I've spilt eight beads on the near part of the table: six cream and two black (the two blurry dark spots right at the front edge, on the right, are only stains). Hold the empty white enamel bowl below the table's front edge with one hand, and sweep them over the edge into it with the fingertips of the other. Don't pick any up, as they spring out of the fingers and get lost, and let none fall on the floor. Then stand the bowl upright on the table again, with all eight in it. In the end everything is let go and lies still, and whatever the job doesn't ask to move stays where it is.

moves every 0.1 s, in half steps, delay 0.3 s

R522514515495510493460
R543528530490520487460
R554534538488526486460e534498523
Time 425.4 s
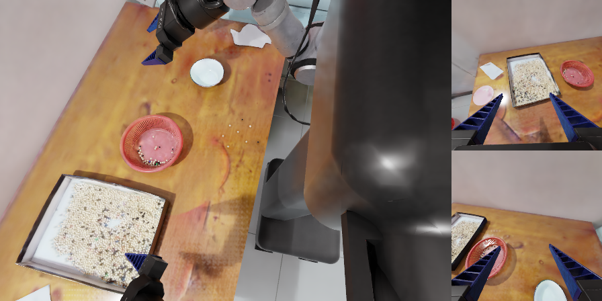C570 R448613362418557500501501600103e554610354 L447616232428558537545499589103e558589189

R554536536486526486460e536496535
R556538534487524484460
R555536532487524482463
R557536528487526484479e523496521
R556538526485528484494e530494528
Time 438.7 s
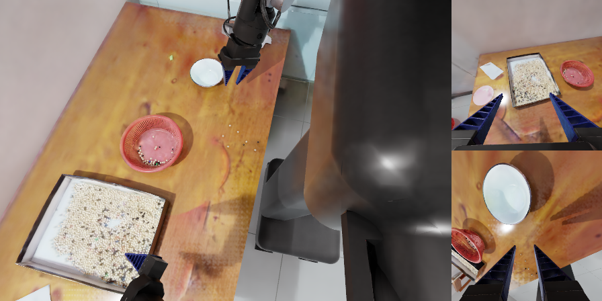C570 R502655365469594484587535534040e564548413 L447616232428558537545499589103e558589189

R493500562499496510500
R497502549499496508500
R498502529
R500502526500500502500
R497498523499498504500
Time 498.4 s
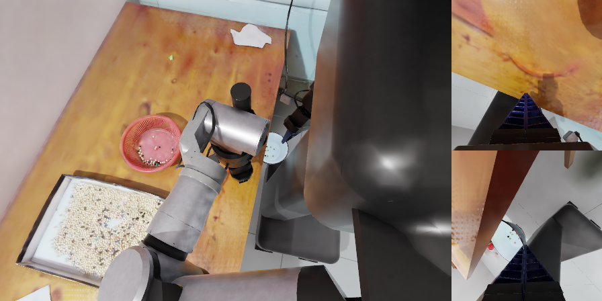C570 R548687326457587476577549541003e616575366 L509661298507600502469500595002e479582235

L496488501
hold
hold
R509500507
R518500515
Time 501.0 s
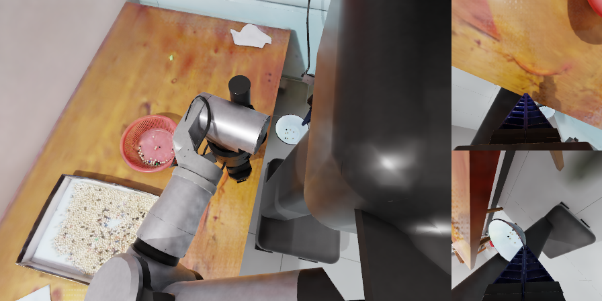C570 R566682341454585473575553539003e615560382 L507655297506600502469500595002e478579234

R503472508
R503470508
R501470508
R501470506
R501472506
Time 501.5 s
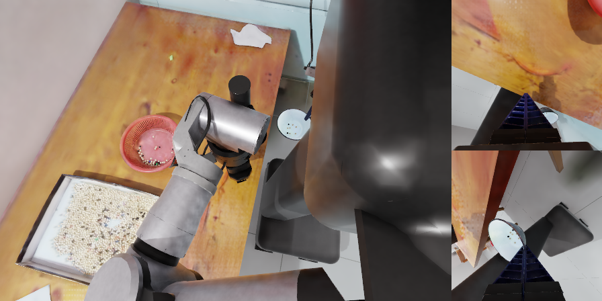C570 R566675343454585473575553539003e615553384 L507655297506600502469500595002e478579234

R501472508
R499472508
R497470509
R497470507
R497470509
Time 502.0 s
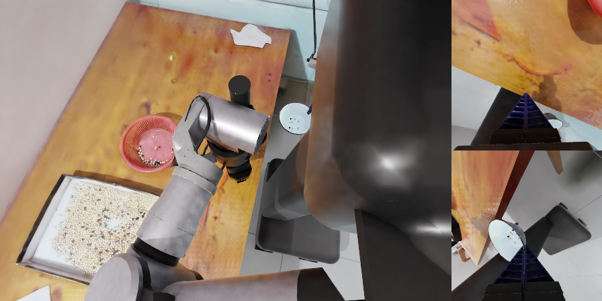C570 R566668345455585473575553539003e615545385 L507655297506600502469500595002e478579234

R499480506
R489488508
R479490509
R473490510
R475492510
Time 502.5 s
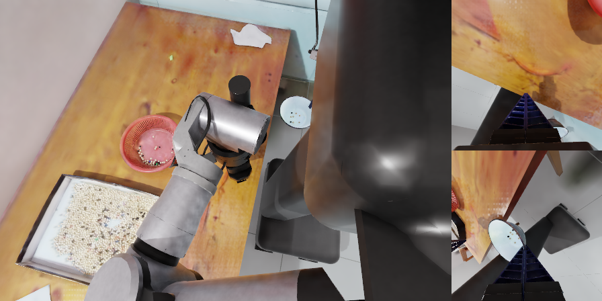C570 R565661346455585473575553539003e614539387 L507655297506600502469500595002e478579234

R471496510
R469498511
R469498511
R471498510
R471500510
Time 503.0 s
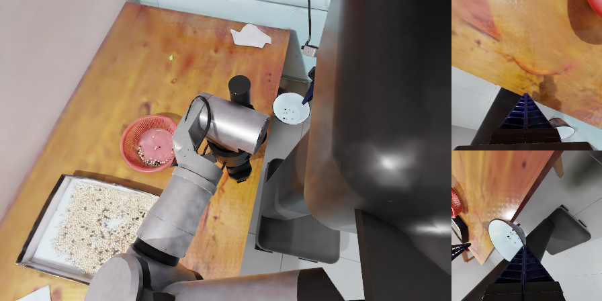C570 R560660349455585473576553539003e612539389 L507655297506600502469500595002e478579234

R471500508
R471500510
R469498511
R469498511
R471498508
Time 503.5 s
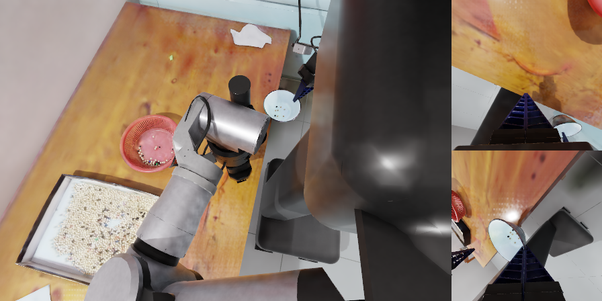C570 R552660351455585473576553539003e609541392 L507655297506600502469500595002e478579234

R471500508
R471500510
R469498511
R469500511
R471500508
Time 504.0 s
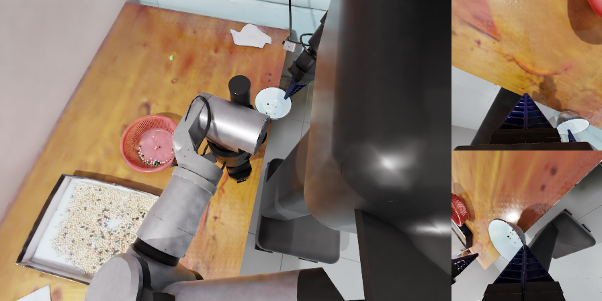C570 R545660354455585473576553539003e606543395 L507655297506600502469500595002e478579234

R473500510
R473500510
R471500510
R473500510
R475500510
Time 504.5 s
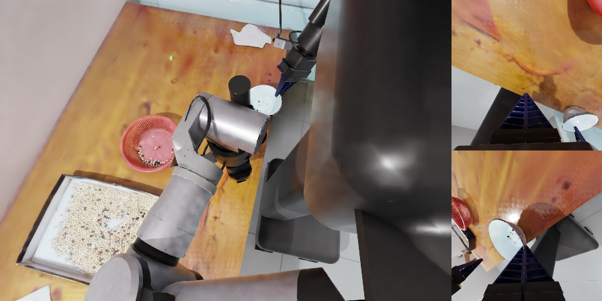C570 R538660356454585473575553539003e602545399 L507655297506600502469500595002e478579234

R475500510
R473500510
R473502510
R473502512
R475502512
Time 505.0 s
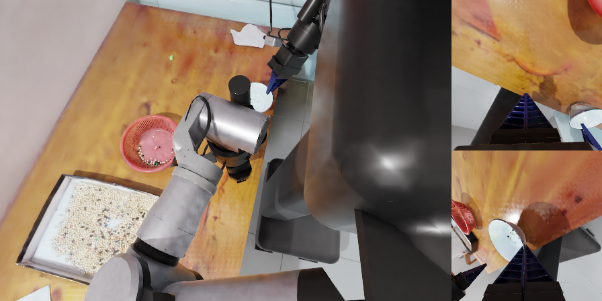C570 R531660358454585473575553539003e598547402 L507655297506600502469500595002e478579234

R473502510
R473502510
R471502510
R473504512
R481502509
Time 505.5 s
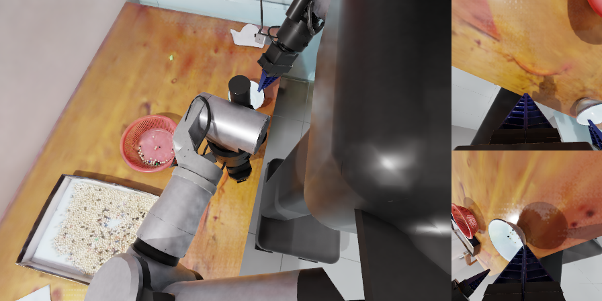C570 R524660361454585473575553539003e593549404 L507655297506600502469500595002e478579234

R491512505
R494524503
R496520503
R498512502
R500510500
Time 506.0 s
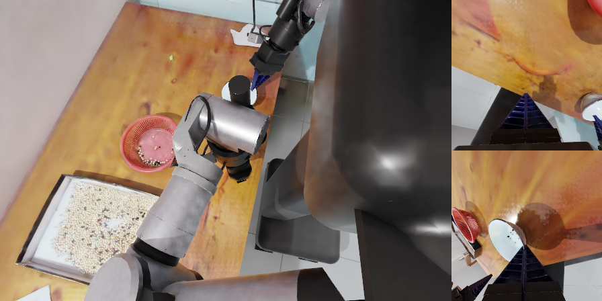C570 R520662362454585473575553539003e589551406 L507655297506600502469500595002e478579234

R498506500
hold
R500500500498500502532 L500500500500498500531
R500500500498500500532 L500500500500498500531
R503502504500498500523 L500500500500500500520
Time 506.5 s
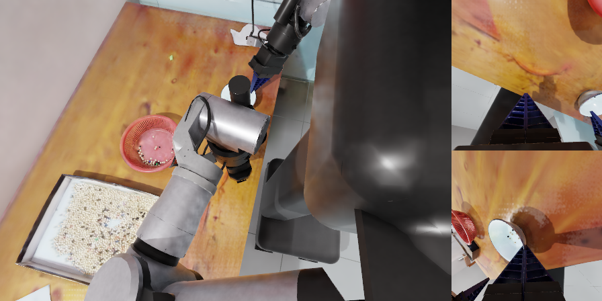C570 R519665363455585473576553539003e589554406 L507655297506600502469500595002e478579234

R500500502502498500505e506504497
Re509506495
hold
hold
R505492503
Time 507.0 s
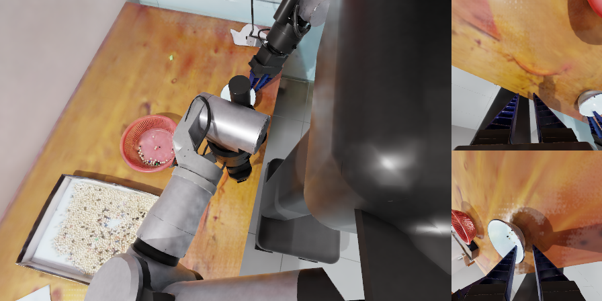C570 R519665363455585473575553539034e588554406 L507655297506600502469500595033e478579234

R509484507
R511480506
R511482504
R509482505
R509486505
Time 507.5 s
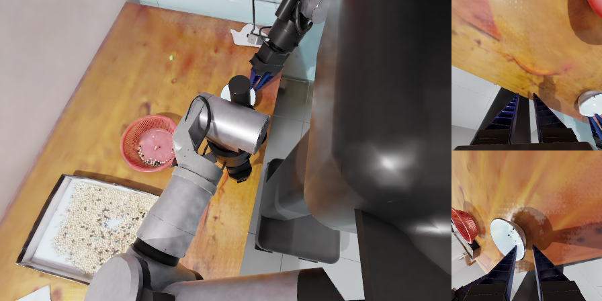C570 R520663363454585472575553539034e589551406 L507655297506600502469500595033e478579234

R507488503
R507488503
R507488503
R507490503
R507490503
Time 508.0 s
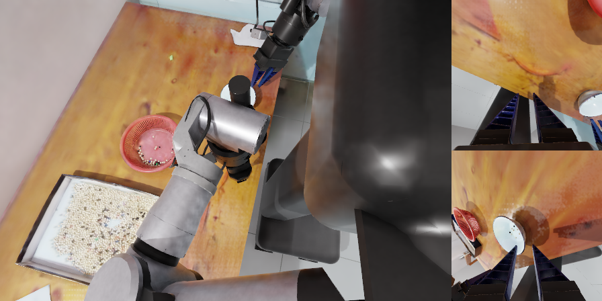C570 R522659365455585472575553539034e588546407 L507655297506600502469500595033e478579234

R505490503
R505492503
R504492501
R504492501
R505490503
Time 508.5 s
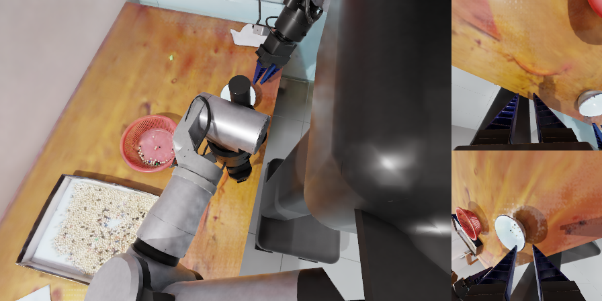C570 R524657365455585472575553539034e588542407 L507655297506600502469500595033e478579234

R505490503
R505492503
R505492503
R505492503
R504494501
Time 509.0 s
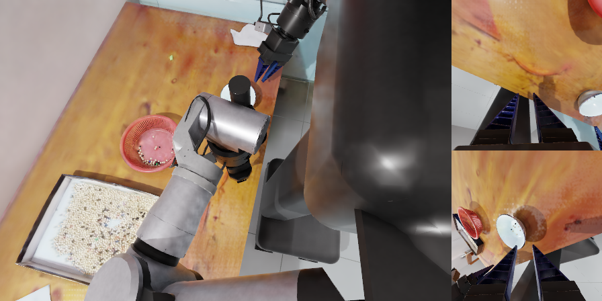C570 R525654366455585472575553539034e588539408 L507655297506600502469500595033e478579234

hold
hold
hold
hold
hold
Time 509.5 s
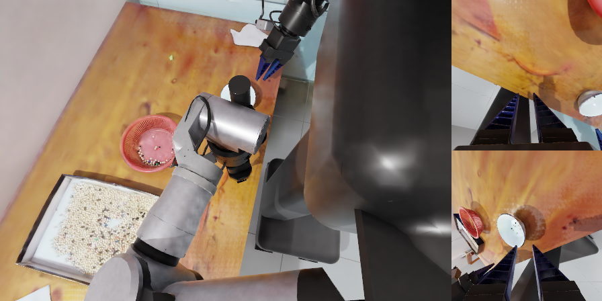C570 R526653367455585472575553539034e587537408 L507655297506600502469500595033e478579234

hold
hold
hold
hold
hold
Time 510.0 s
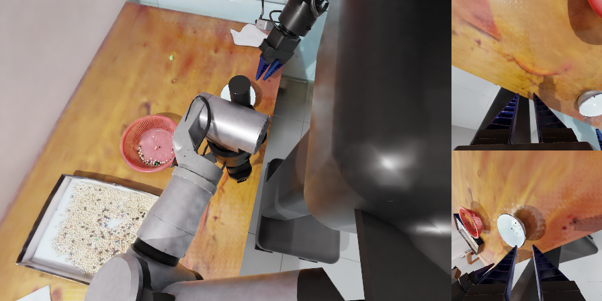C570 R526653367455585472575553539034e587537408 L507655297506600502469500595033e478579234

hold
hold
hold
hold
hold
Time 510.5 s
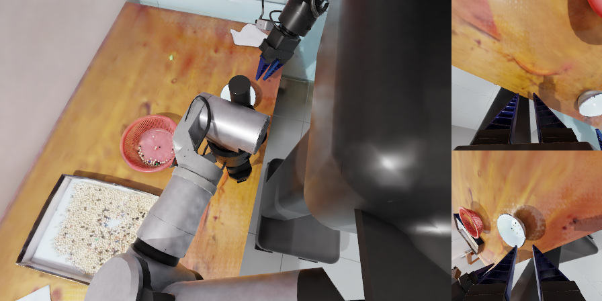C570 R526653367455585472575553539034e587537408 L507655297506600502469500595033e478579234

hold
hold
hold
hold
hold
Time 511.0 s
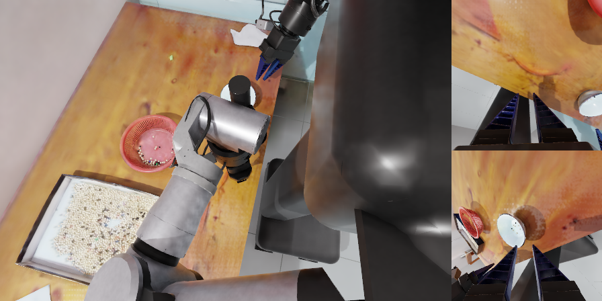C570 R526653367455585472575553539034e587537408 L507655297506600502469500595033e478579234

done
